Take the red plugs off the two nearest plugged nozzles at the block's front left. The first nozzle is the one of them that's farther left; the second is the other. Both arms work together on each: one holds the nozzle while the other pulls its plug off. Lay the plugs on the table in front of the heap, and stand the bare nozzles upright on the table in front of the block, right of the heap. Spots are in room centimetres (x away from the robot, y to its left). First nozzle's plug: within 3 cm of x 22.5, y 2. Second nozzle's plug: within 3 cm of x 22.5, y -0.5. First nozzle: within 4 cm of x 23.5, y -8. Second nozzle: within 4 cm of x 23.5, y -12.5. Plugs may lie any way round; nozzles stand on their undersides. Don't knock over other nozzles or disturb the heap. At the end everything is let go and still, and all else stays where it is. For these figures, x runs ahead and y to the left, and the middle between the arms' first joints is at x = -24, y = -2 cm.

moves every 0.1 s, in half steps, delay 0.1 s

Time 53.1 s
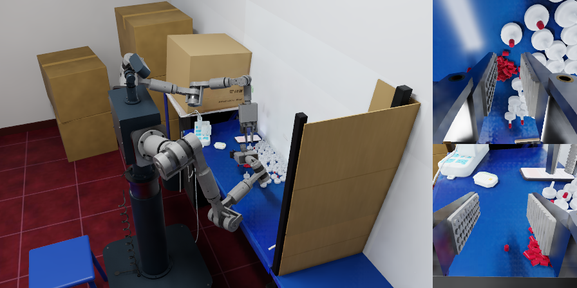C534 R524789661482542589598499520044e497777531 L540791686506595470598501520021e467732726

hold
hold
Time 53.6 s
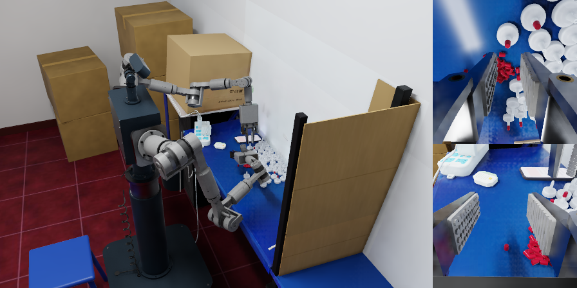C534 R524789661482542589598499520044e497777531 L542795686507595471598499520021e467733723

L494552485e493524471
L497512494
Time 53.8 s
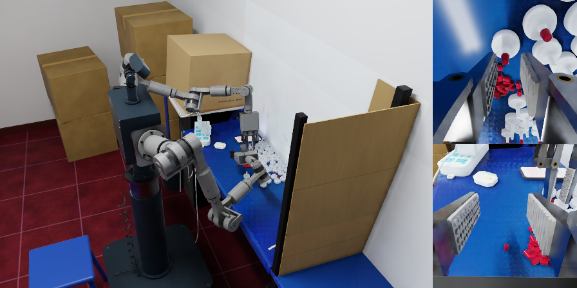C534 R524789661482542589598499520044e497777531 L542805684505595470598501520021e466737718

hold
hold
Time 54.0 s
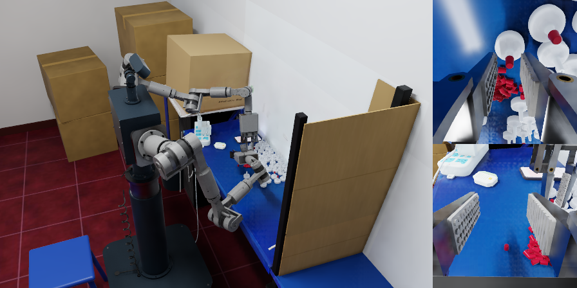C534 R524789661482542589598499520044e497777531 L541806684505595470598501520021e466738718

hold
L500500500500500500479
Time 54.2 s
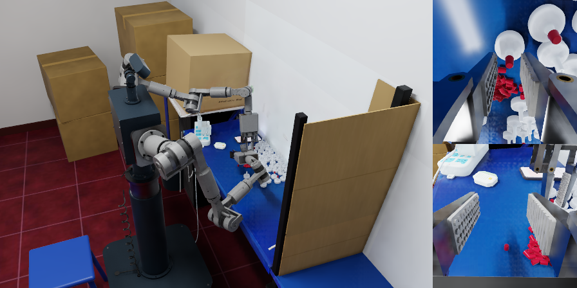C534 R524789661482542589598499520044e497777531 L541805684505595470598501520021e466738718

L500500500500500500479
L502500500500500500487
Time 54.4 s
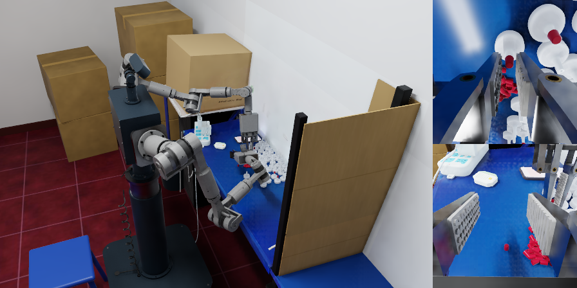C534 R524789661482542589598499520044e497777531 L541805684505595470598501520009e466738718

L500500500500500500493
L500500500500500500493
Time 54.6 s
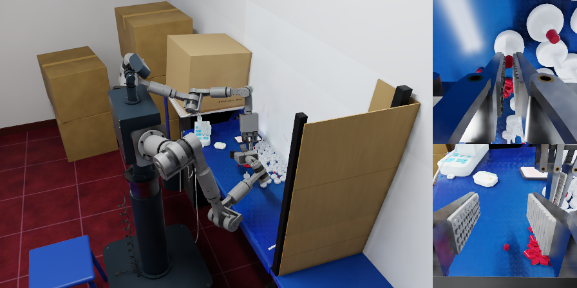C534 R524789661482542589598499520044e497777531 L542805684505595470598501520006e466738718

L500500500500500500493
L500488500
L500478500
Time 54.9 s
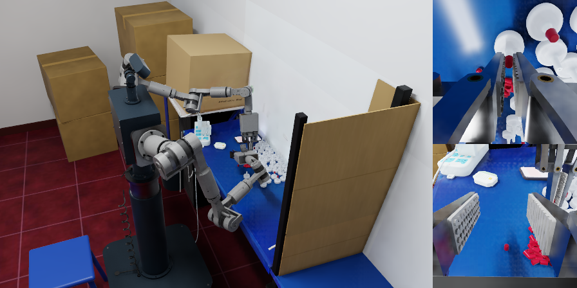C534 R524789661482542589598499520044e497777531 L542805684506595470598501520006e466738718

L478466481
L456456465
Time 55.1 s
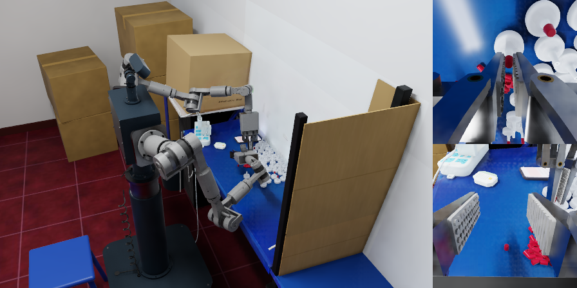C534 R524789661482542589598499520044e497777531 L541802683506595470598500520007e466738718

L449454456
L445460455
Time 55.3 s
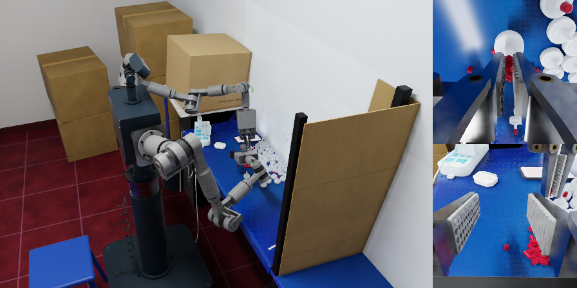C534 R524789661482542589598499520044e497777531 L537796679506595470598500520007e464740719

L445460455e488512513
L447460456e492506515
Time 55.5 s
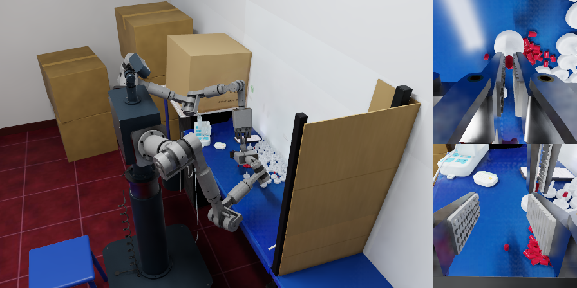C534 R524789661482542589598499520044e497777531 L530792673506595470598500520007e463743719

L459470473
L471476476
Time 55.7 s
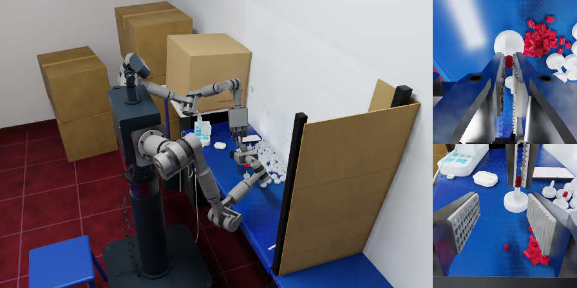C534 R524789661482542589598499520044e497777531 L525788669506595470598500520007e462743720

L485488488
L496496496
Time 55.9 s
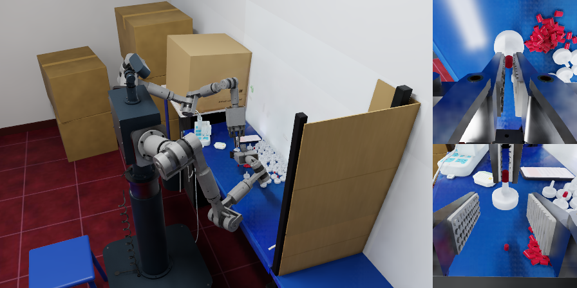C534 R524789661482542589598499520044e497777531 L523786668506595470598500520007e462744720

hold
hold
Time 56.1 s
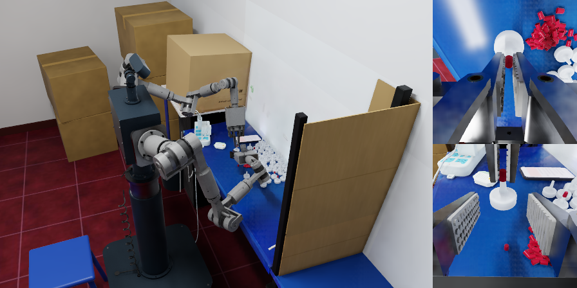C534 R524789661482542589598499520044e497777532 L523785667506595470598500519007e462744720

R498502518e489502525
R494508554e470502569
R486504565e465498580
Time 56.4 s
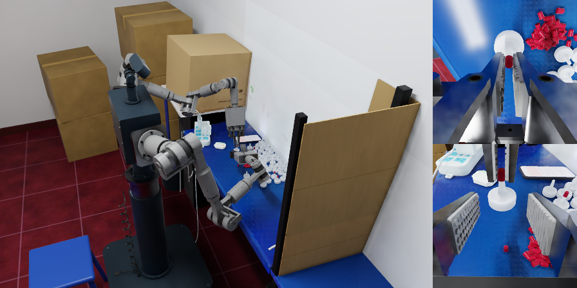C534 R524790664483543589598500519044e495777535 L523785667506595470598500520007e462744720

R488496537e481498542
R497498510
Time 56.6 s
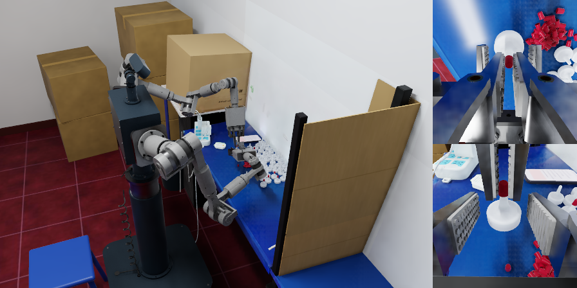C534 R522791670482542589598500520044e492777542 L523785667506595470598500520007e462744720

hold
hold
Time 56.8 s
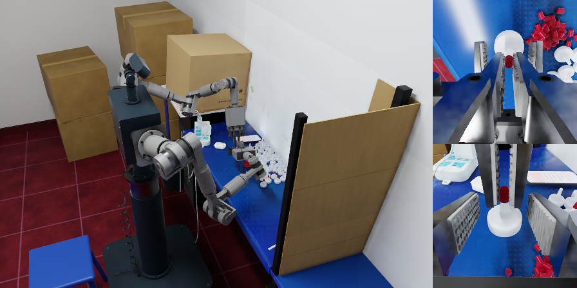C534 R522790670482542589598500520044e492777543 L523785667506595470598500520007e462744720

hold
R500498500500500500480
R500500500500500500480
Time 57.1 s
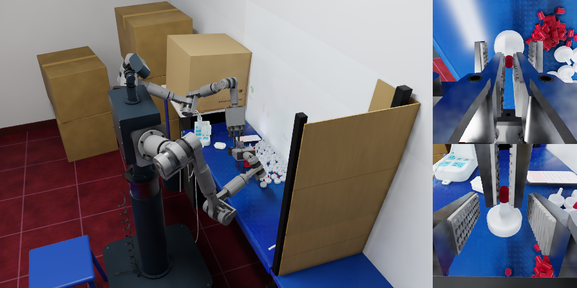C534 R522790670482542589598500520041e492777543 L523785667506595470598500520007e462744720

R500500500500500500487
R500500500500500500495
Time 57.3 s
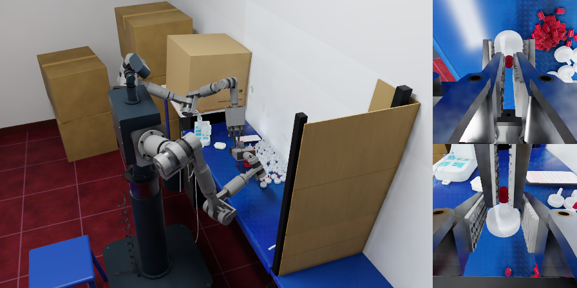C534 R522790670482542589598500520030e492777543 L522785667506595470598500520007e462744720

R500500500500500500495
R500500500500500500495
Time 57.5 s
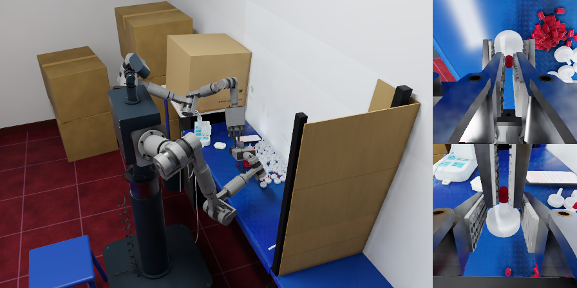C534 R522790670482542589598500520030e492777543 L522785667506595470598500520007e462744720

R500500500500500500505
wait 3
L500494500
L500488500
L500482500
L500478500
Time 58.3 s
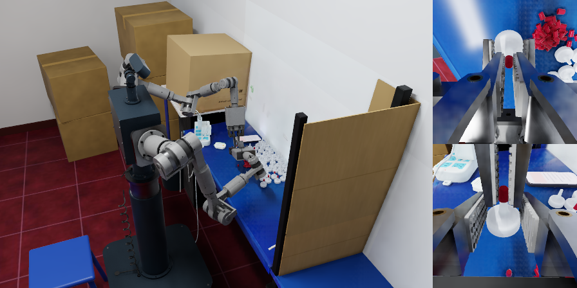C534 R522790670482542589598500520030e492777543 L522785667506595470598500520007e462744720

L500486500e507484511
Le503490512
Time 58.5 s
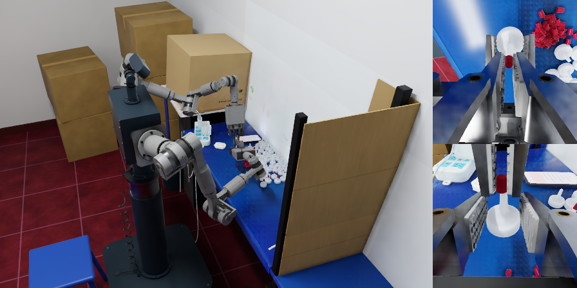C534 R522790670482542589598500520030e492777543 L522783667505595470598501520007e463742720

hold
hold
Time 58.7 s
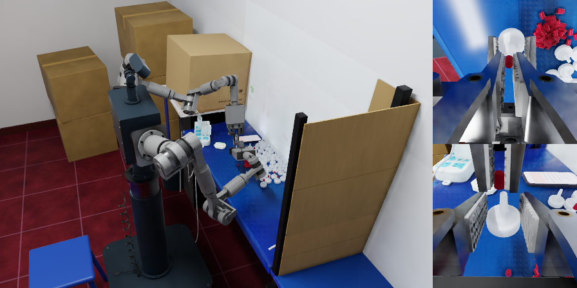C534 R522790670482542589598500520030e492777543 L522782668505595470598501520007e463742721

R510504483502504502500e493506487
R537512442502516502500e473520455
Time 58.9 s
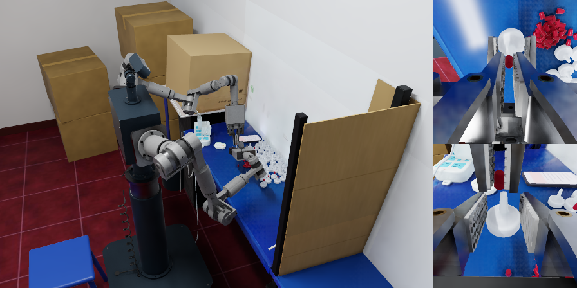C534 R522790670482542589598500519030e491777542 L522782668505595470598501520007e463742721

R565526391502530502500e449532418
R573534353502538502500e428534393
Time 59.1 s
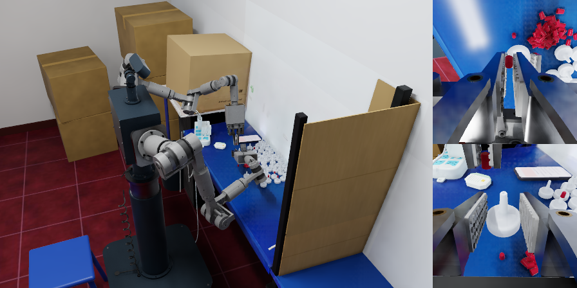C534 R528791662489541591599501512030e488780537 L522782668505595470598501520007e463742721

R561536338498538502500e419526386
R541528354494532499500e427516403
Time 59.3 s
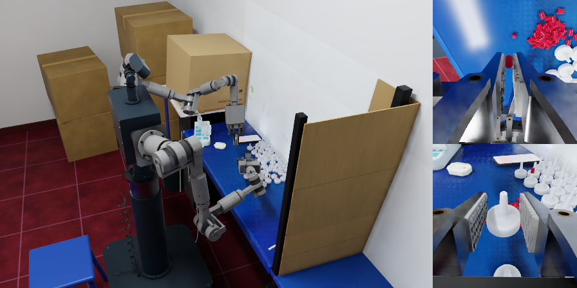C534 R535795646502540592600501497030e481783526 L522782668505595470598501520007e463742721

R521518404496520498500e451506436
R507508460498508498500e479502473
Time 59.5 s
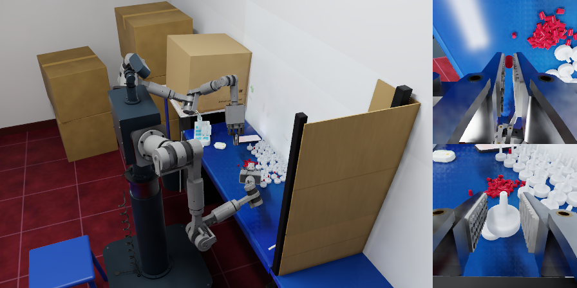C534 R539797633512542590599501487030e474784517 L522782668505595470598501520007e463742721

R501504492
hold
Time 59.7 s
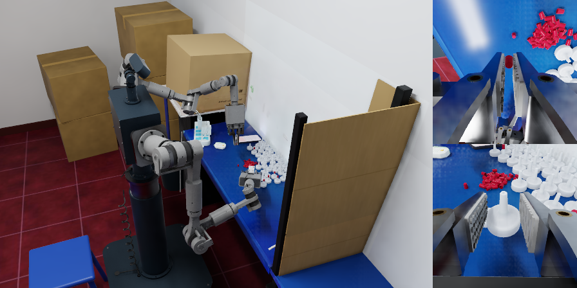C534 R540798630514542590599500485030e472784514 L522782668505595470598501520007e463742721

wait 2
R500522500e492502503
R500568500e474504513
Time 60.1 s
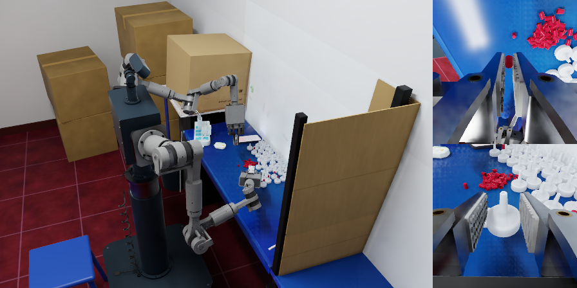C534 R540798630514542590599500485030e471784515 L522782668505595470598501520007e463742721

R498580500e470504517
R496542500e485502510
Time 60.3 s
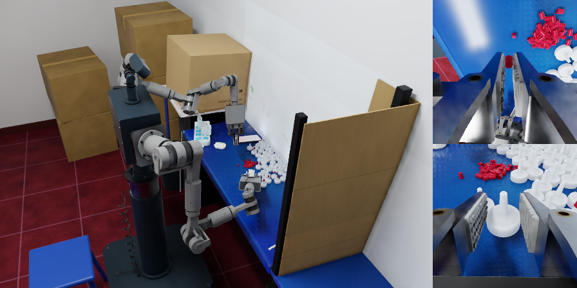C534 R540806630514542590599499485030e469785516 L522782668505595470598501520007e463742721

R498508500
hold
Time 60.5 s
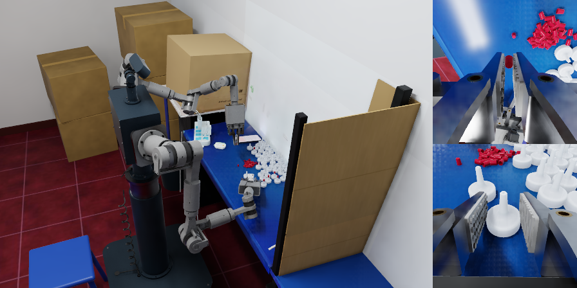C534 R540810629514542589599500485030e467785516 L522782668505595470598501520007e463742721

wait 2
L512534481498498502493e496512479
L533614441e483542438
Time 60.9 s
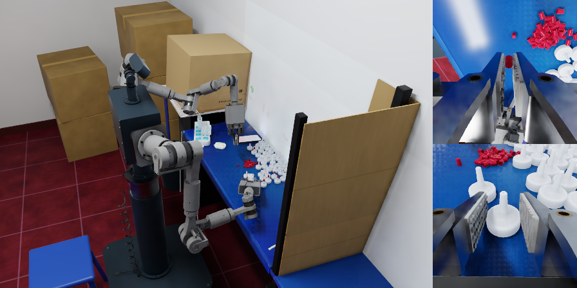C534 R540810630514542590599500485030e467785516 L523783667506595470598500520007e463742720

L532680419e470562408
L508658434502502502493e469550424
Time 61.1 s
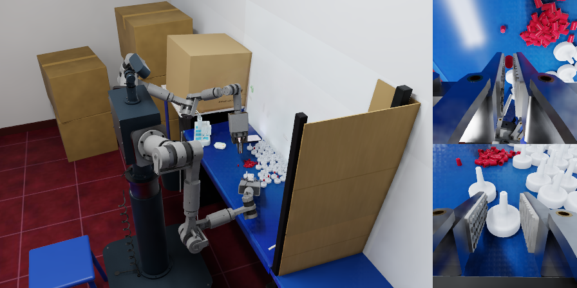C534 R540810630514542590599500485030e467785516 L528797660507595469598500521007e461746713

L493574471e484524466
L493516495
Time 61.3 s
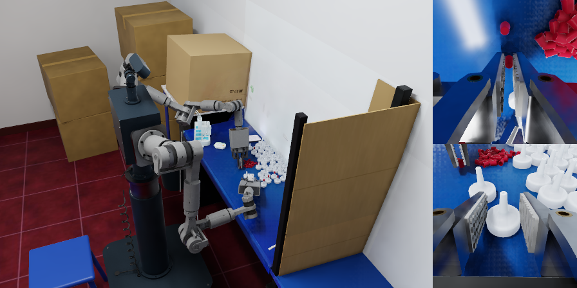C534 R540810630514542590599500485030e467785516 L527812655505595470598501520007e458751707

hold
hold
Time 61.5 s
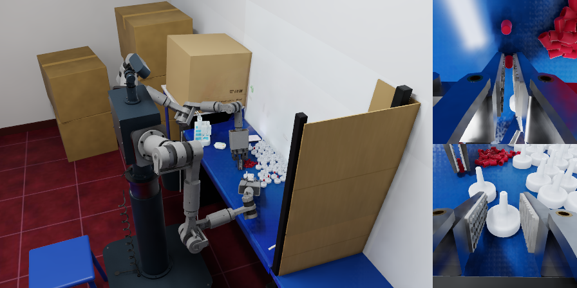C534 R540810630514542590599500485030e467785516 L527812654505595470598501520007e458752706

hold
hold
R500498500500500500516 L500498500502500500516
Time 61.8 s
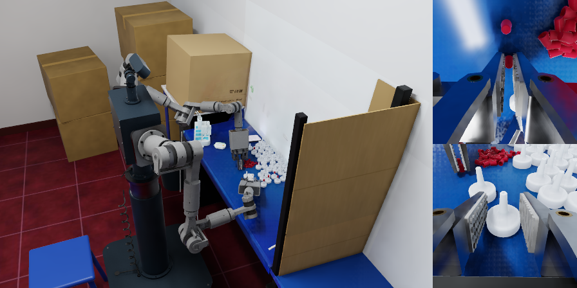C534 R540810630514542590599500485030e467785516 L527812654505595470598501520007e458752706

R500498500500500500516 L500498500500500500516
R500488500500500500513e519496478 L500488500500500500515
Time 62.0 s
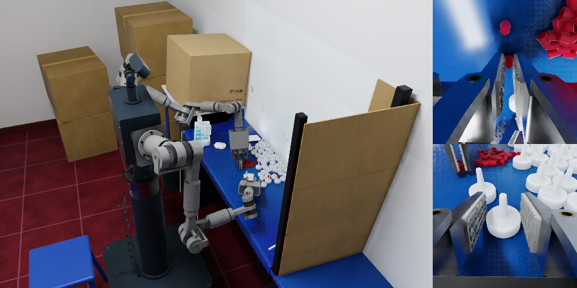C534 R540809630514542590599500485037e468785516 L527812654506595470598501520012e458752706

R500480500e526496471 L500480500500500500505e513480526
R497454475 L498452518e517472548
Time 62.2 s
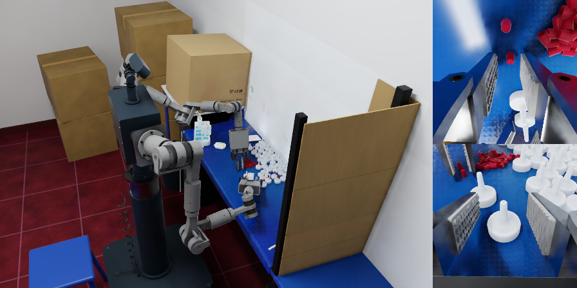C534 R540808630514542590599500484044e469785514 L527811654505595469598501520021e458751707

R493428453 L494428548
R495440455 L497438540
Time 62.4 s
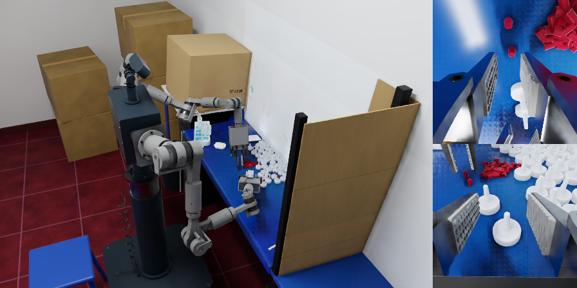C534 R539801627513542590599501485044e471784510 L526805657505595469598501520021e460748712

R496460467 L499456528
R498480484 L498478514e507482523
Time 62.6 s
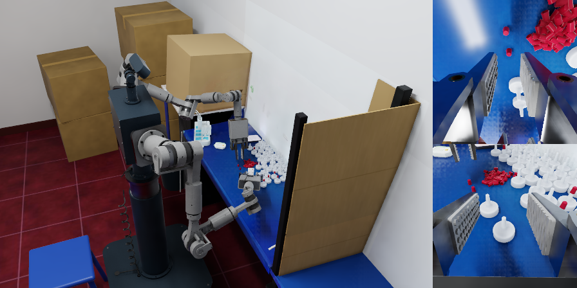C534 R539795623514542590599500485044e472783507 L526799660506595470598501520021e461746715

R501496494 L502494504e506488515
hold
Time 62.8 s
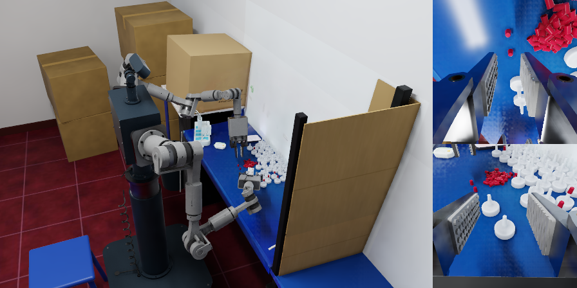C534 R538794621514542590599500485044e472783505 L526797661505595469598501520021e461745717

hold
hold
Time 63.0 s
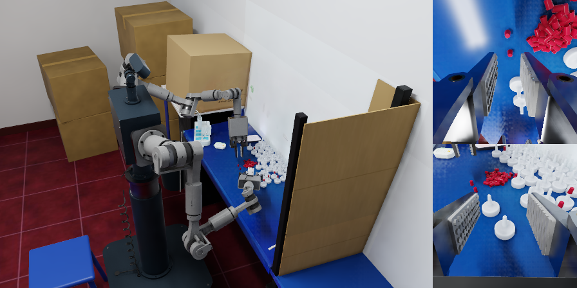C534 R538794621514542590599500485044e472783505 L526797662505595469598501520021e461745718

hold
hold
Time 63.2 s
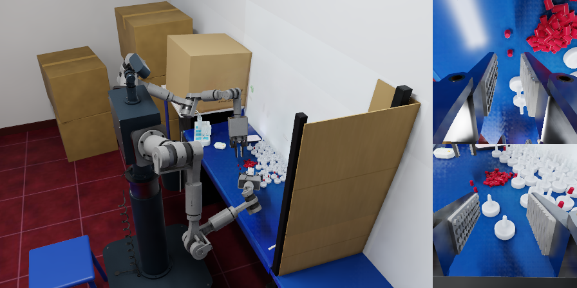C534 R538794621514542590599500485044e472783505 L526797662505595469598501520021e461745718

hold
hold
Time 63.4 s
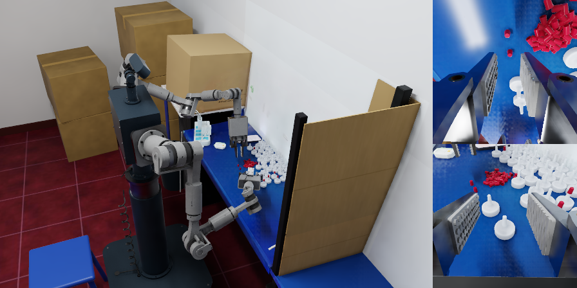C534 R538794621514542590599500485044e472783505 L526797662505595470598501520021e461745718

hold
hold
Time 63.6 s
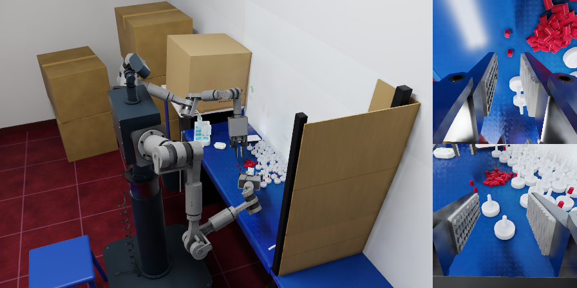C534 R538794621514542590599500485044e472783505 L526797662505595470598501520021e461745718

hold
hold
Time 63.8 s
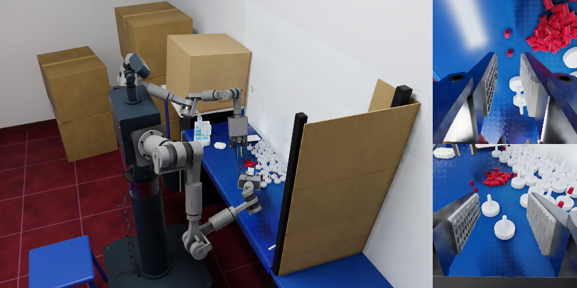C534 R538794621514542590599500485044e472783505 L526797662505595470598501520021e461745718

hold
hold
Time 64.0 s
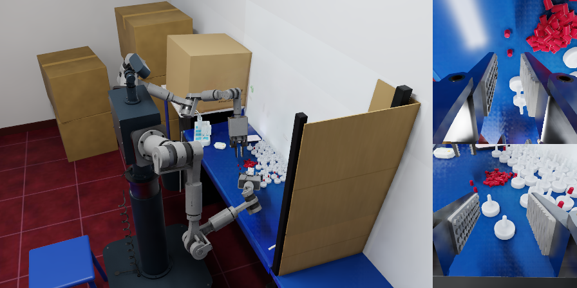C534 R538794621514542590599500485044e472783505 L526797662505595470598501520021e461745718

done
